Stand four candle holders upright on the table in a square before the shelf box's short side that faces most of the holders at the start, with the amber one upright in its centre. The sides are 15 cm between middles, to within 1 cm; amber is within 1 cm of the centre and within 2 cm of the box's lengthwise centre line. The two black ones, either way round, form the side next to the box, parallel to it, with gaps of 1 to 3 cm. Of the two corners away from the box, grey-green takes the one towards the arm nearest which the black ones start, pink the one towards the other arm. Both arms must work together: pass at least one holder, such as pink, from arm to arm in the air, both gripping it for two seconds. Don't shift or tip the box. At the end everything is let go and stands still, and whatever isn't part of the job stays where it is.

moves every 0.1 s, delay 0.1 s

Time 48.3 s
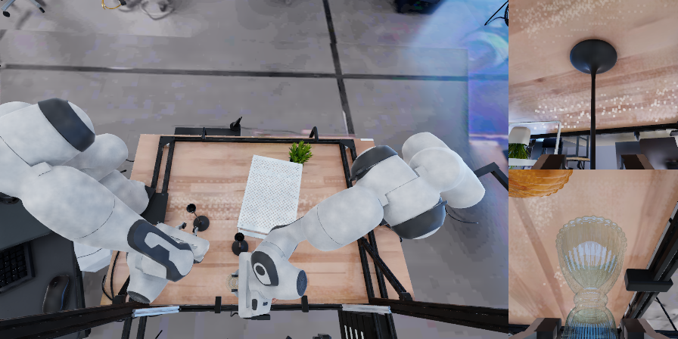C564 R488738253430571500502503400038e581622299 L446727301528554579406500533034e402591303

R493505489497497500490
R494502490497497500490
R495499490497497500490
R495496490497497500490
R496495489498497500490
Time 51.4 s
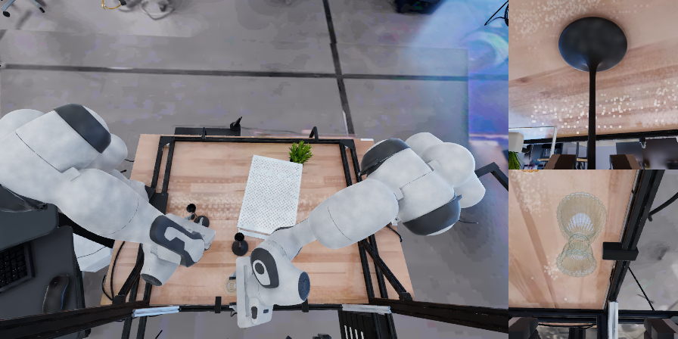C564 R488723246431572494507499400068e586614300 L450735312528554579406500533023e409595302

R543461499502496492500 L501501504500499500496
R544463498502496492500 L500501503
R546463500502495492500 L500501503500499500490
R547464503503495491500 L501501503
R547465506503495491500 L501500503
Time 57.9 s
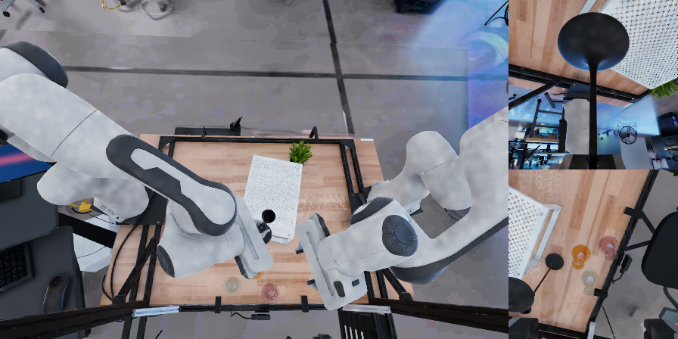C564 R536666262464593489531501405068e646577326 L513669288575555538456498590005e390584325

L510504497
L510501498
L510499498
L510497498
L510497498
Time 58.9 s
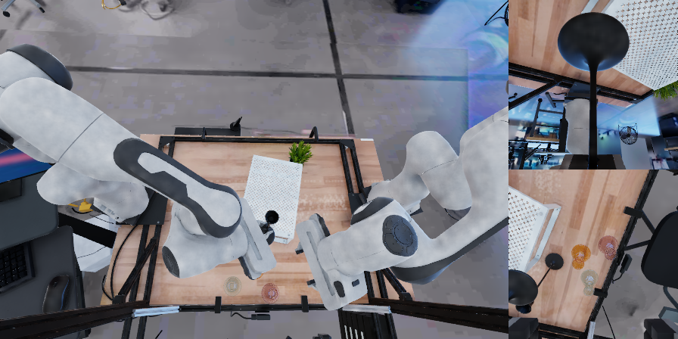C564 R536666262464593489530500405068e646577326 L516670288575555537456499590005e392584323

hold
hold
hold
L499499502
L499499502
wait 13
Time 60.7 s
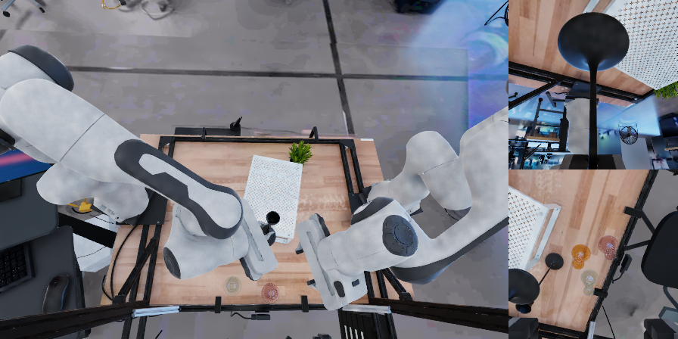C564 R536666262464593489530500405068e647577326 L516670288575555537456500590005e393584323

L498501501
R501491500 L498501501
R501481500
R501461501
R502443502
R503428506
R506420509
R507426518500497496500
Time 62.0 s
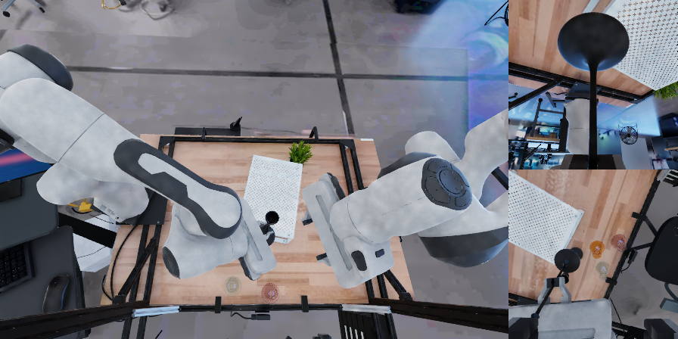C564 R534631275467594493532504405068e657577332 L516670288575555537456500590005e393584323

R491491526503486482500
R491493516502488485500
R479492510502487484495
R471493503503487483495
R469493500503487483500
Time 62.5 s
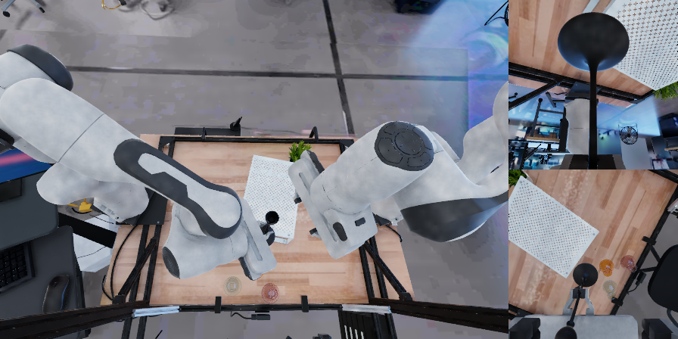C564 R530629286482598497542505409062e651577333 L516670288575555537456500590005e393584323

R466493497502489485500
R468494496502490488500
R473494495501492490500
R479493495501492491500
R484493495501493493500
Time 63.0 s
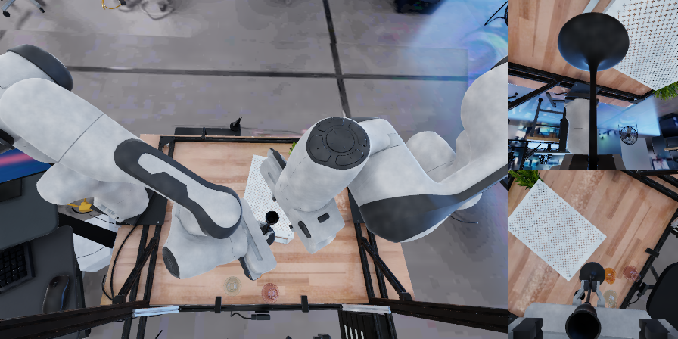C564 R518629287494600500550503413061e635577328 L516670288575555537456500590005e393584323

R488495496500494494500
R492497496500495495500
R494499497500495496500
R498502497500496496500
R500503498500496496500
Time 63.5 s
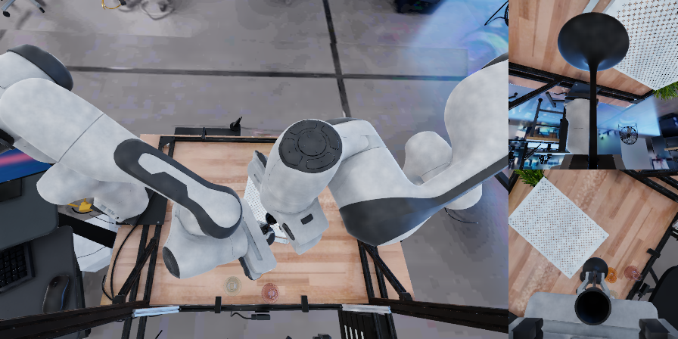C564 R513630287497600501551502414061e629579326 L516670288575555537456500590005e393584323

R502503498499496497500
R502500498499496497500
R503498498499496497500
R503497497499496498500
R503497497499496498500
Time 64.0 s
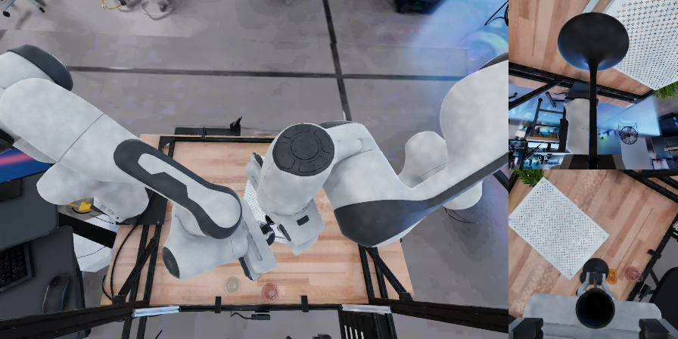C564 R513631287498600501551502414061e628579326 L516670288575555537456500590005e393584323

R503497497499496498500
R503497497499496498500
R503497497499497498500
R502498498
R501499498
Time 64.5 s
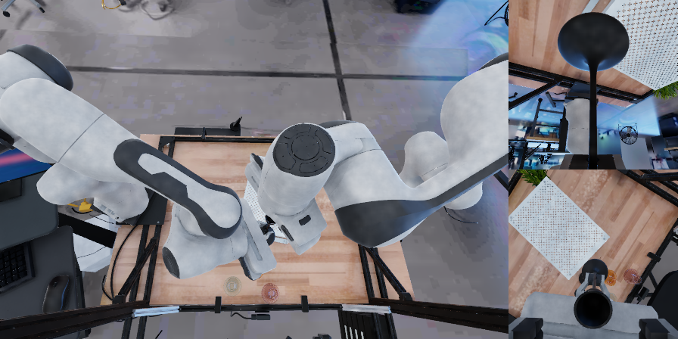C564 R513631287499600501554502416061e628579326 L516670288575555537456500590005e393584323

hold
hold
hold
hold
hold
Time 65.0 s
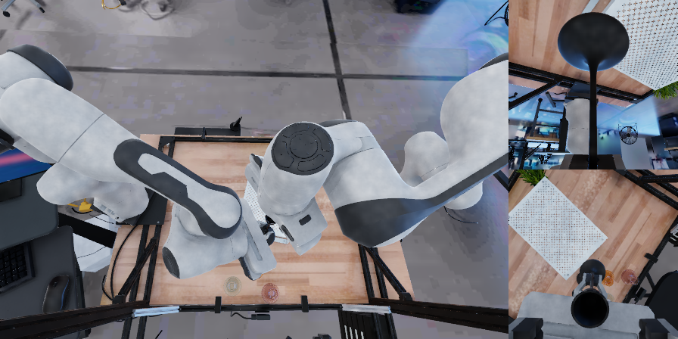C564 R513631286500600500555500416061e627579326 L516670288575555537456500590005e393584323

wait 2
R501508501
R501518501
R501526502
R501530502
R500529502
R500522501
R501518501
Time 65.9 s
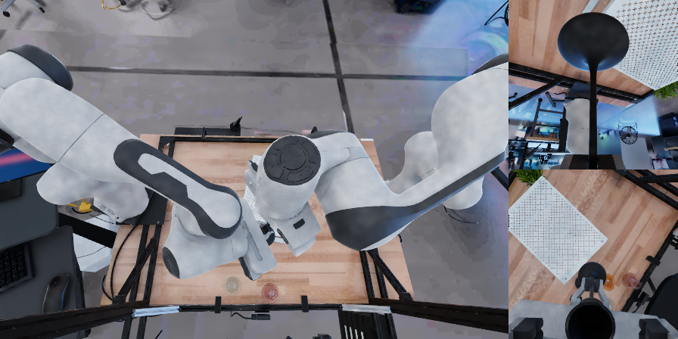C564 R513638286502600501555500416061e626579325 L516670288575555537456499590005e393584323

R501515501
R501514501
R501513501
R501513501
R501512501
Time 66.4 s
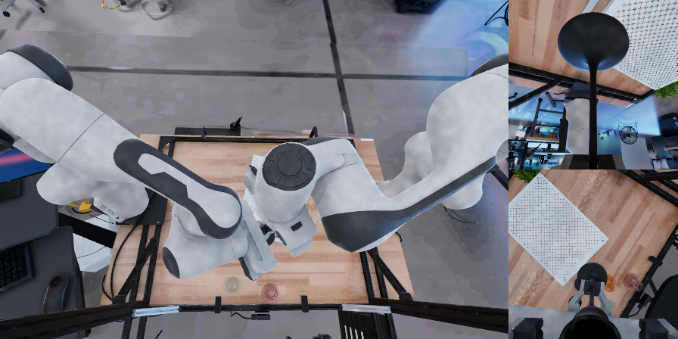C564 R513642286502600501555500416061e626579325 L516670288575555537456499590005e393584323

R501511501499500503492
R501509501499500502492
R500508500499500502490
R500506500
R500506500499500503487
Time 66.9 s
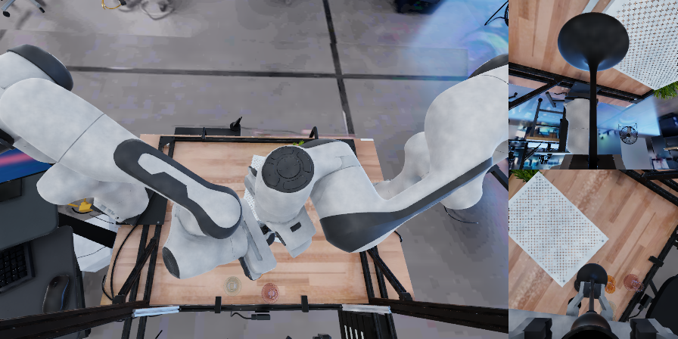C564 R513644287503600501554500416045e626579325 L516670288575555537456499590005e393584323

R500506500499500503500
R500505500499500503489
R501505501
R502502501500500502487
R503500501500500501494
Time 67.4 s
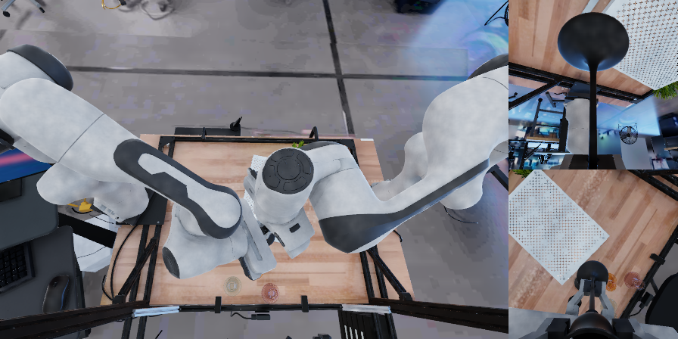C564 R513646286501600501554500416026e626579325 L516670288575555537456499590005e393584323

R503498502500500501495
R503497502500500500495
R503497501500500500476
R502498501500500500476
R502498501500500500476
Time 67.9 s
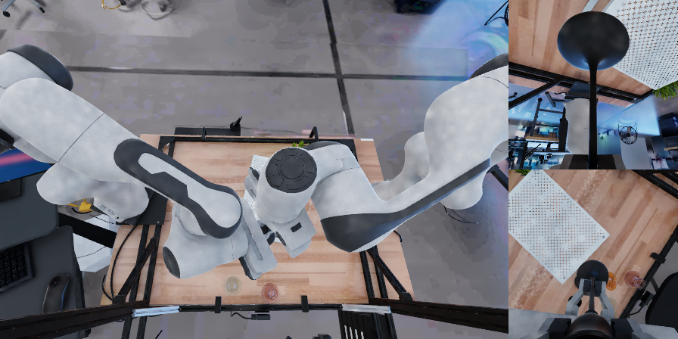C564 R513646286500600500554500416025e627579326 L516670288575555537456500590005e393584323

L499501499
L499502498
L499502498
L499502498
L499502498
L499502498
L499502498
L499502498
L499502498
L499502499
L499502499
L499502498
L499502499
L499502499
L499502499
L499502499
L499502499
L499502499
L499502499
L499502499
L499502499
L499502499
L499502499
L499502499
L499502499
L499502499
L499502499
L499502499
L499502499
L499502498500501500529
L498502498500501500529
L498501499500501500525
R498501499 L500499502
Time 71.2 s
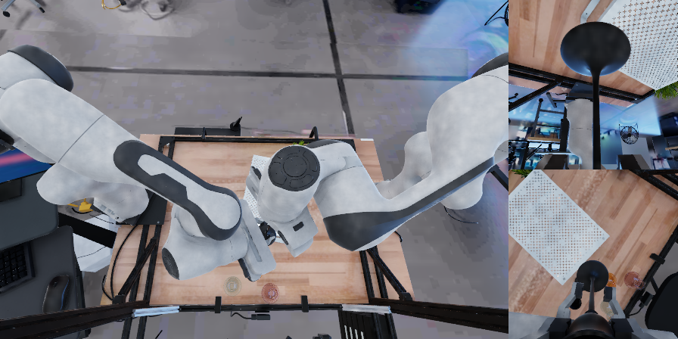C564 R514645287500600500554500416025e627579326 L515671287575555537457499590033e393584323

R496503499 L499494503
R496504498 L496492501
R496504498 L486485497
R495503498 L476478492
R503505495 L471475492
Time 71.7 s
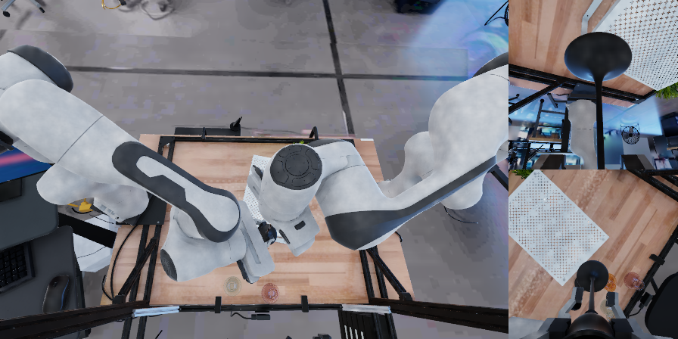C564 R515645287500600500554500416025e628579326 L514670286576555536457499590034e392584323

R511506492 L470476493
R522512487 L471476500
R532518483 L472477505
R532516484 L476480507
R531523486499502502490 L477479510
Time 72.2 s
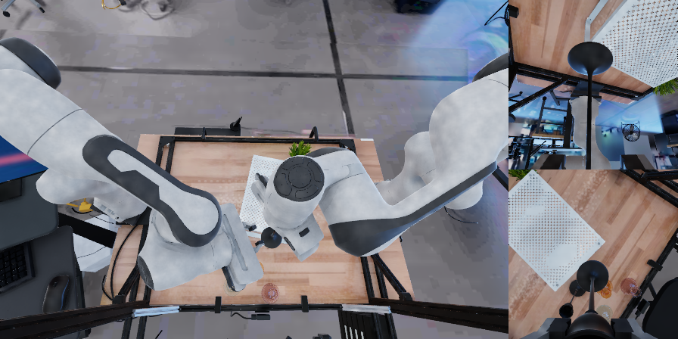C564 R519650284503600501556499417025e629579326 L507663282576554536458500591034e384583327

R529529489499503503490 L477478512
R526534490499503503490 L477477513
R522540492499503503490 L476476515
R518543493499503503490 L475476515
R515543494499503503490 L475476516
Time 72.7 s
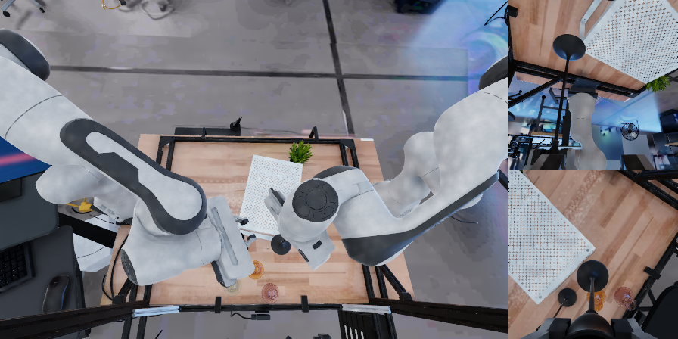C564 R528662281503600502557500418025e633578326 L501656285576554536457500590034e377583333

R510544494499503503490 L478480514
R506545494499503503490 L481484512
R503545494499503502490 L484488510
R501547494499503502490 L486491508
R500548494499503502490 L488492507
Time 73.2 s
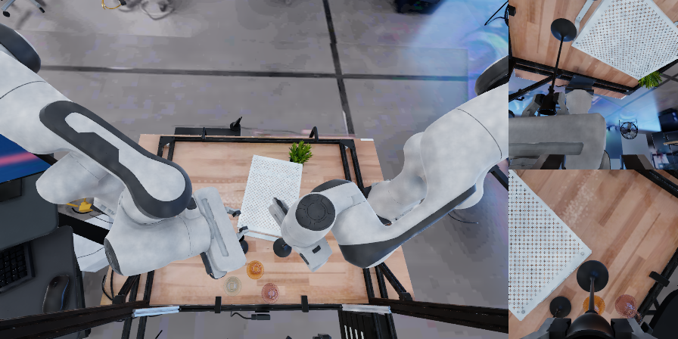C564 R531679281502600501557500418025e630578325 L496650288577553536457500590034e370583338

R499548494499503502490 L489492506
R499546494499503502490 L489493506
R498542494499503502490 L490493505
R498536494499503502490 L490494505
R498529494500503502490 L491495504
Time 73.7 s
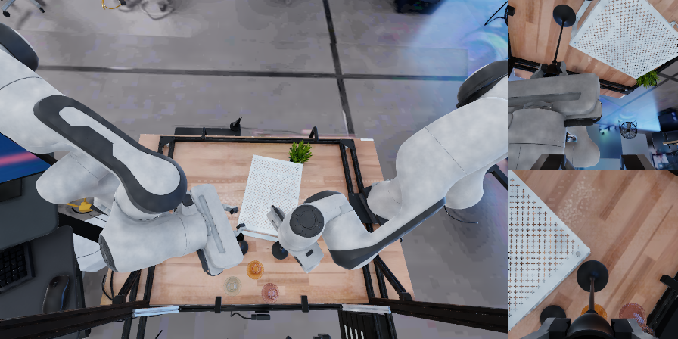C564 R531696282502600501556499417025e622581322 L495648289576553536457500590034e368584340

R498522494500503502490 L492496504
R498517494499503503490 L492496504
R498514494499502503490 L493496503
R499512494500502503490 L494496503
R499511494500502502490 L495497502
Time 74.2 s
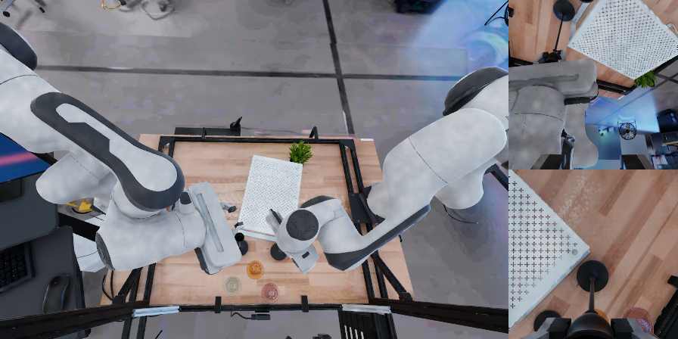C564 R531704281502600501556499417025e617583320 L494647290576554537457500590034e366584341

R499511494500502502490 L497499501
R499511494500502503490 L499500501
R499510494500502503490
R499507495500502503490
R499505495500502502490
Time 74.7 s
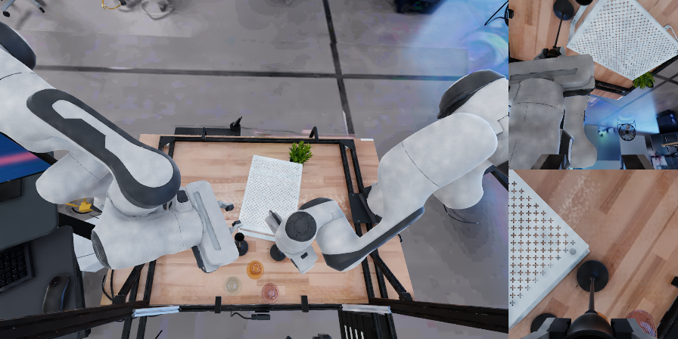C564 R531708281502600501556499417025e615584319 L492647290575554537457500590034e365584342

R499502495500502503490
R499501495500502503490
R499500495500502503490
R499501495500502502490
R500501495
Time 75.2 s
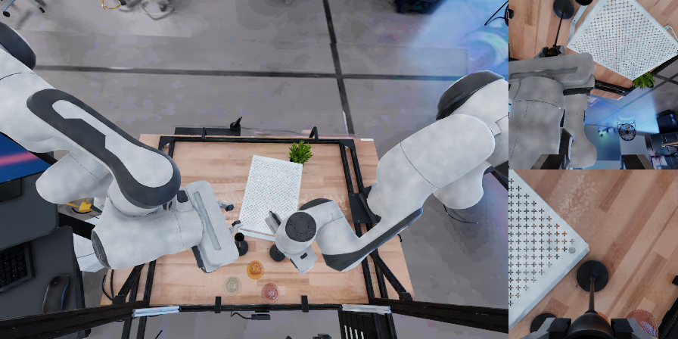C564 R531709281502600500555499417025e614584319 L492647290575554537457500590034e365584342

R500501497
hold
hold
hold
hold
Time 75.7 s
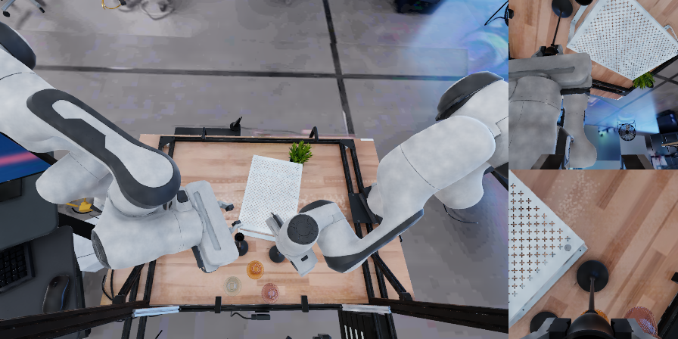C564 R531709280501600501554500416025e614584318 L492647290575554537457500590034e365584342

hold
R500499501500500500538
R500499501500500500538
R500499501500500500535
R500499501500500500514
R500491501
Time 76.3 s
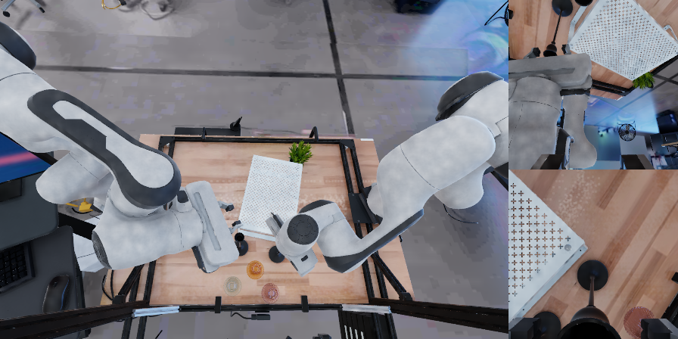C564 R531709280500600501554500416064e615584318 L492647290575555537457499590034e365584342

R500482501
R500464501
R501449501
R503444502
R504446502
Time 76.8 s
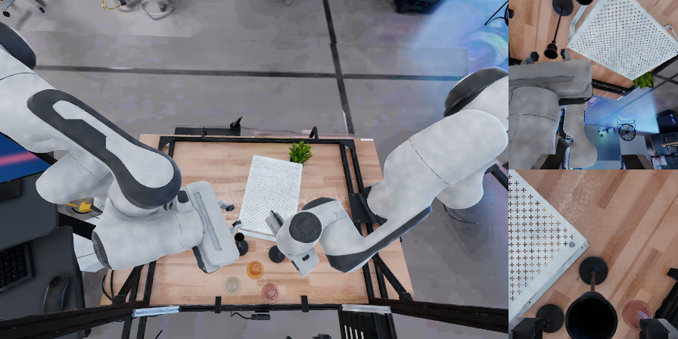C564 R530701279499600500554501416062e618583320 L492647290575554537457500590034e365584342

R505463502
R505479502
R504492501
R504498501501500497500
R502499500
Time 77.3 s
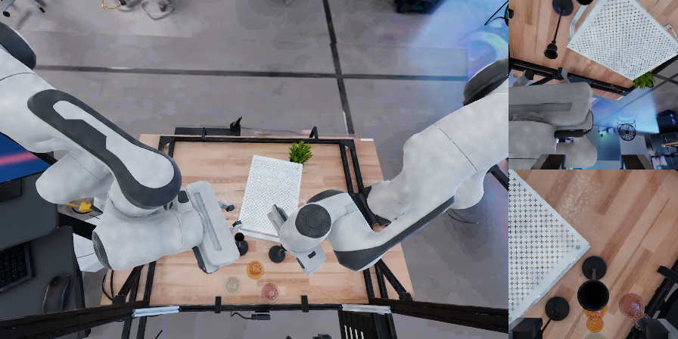C564 R531690280499600500554501416062e625580323 L493647290575555537457500590034e365584342

hold
R499498499
hold
hold
hold
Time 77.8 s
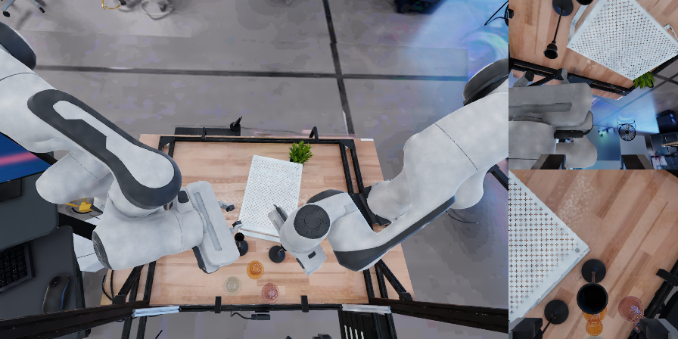C564 R531690280500600501554501416062e625580323 L493647290575555537457500590034e365584342

hold
hold
hold
hold
hold
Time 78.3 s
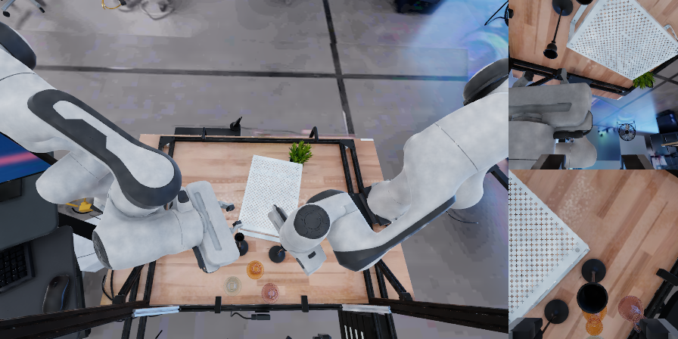C564 R531690280500600501554501416062e625580323 L493647290575555537457500590034e365584342

hold
hold
hold
hold
hold
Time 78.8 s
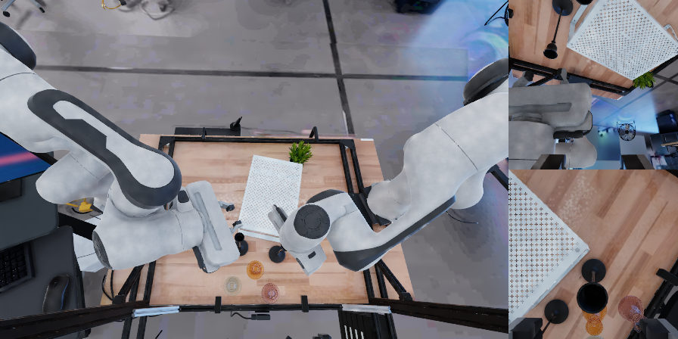C564 R531690280500600501554501416062e625580323 L493647290575555537457500590034e365584342

hold
hold
hold
hold
hold
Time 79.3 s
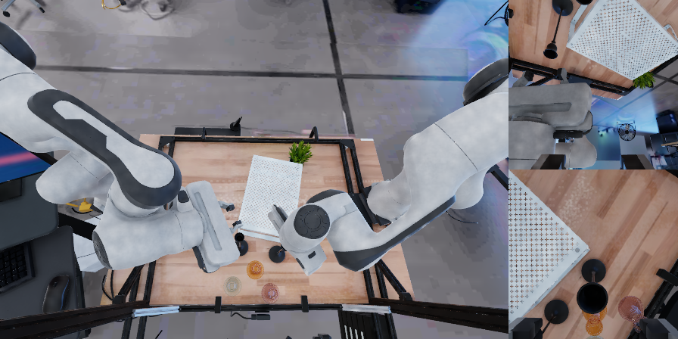C564 R531690280500600501554501416062e625580323 L493647290575555537456500590034e365584342

done
